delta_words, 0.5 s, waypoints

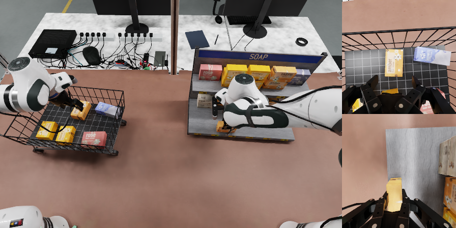R 287 908 510, 0 100 0, 8 0 100, 34. L -475 790 535, 5 98 17, 98 -2 -19, 89. Camera 1011, 0 84 54, 100 0 0

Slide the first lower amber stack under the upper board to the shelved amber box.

R left 1 tipaway 0 close 34 L left 7 down 7 near 1 tipaway 0 close 1
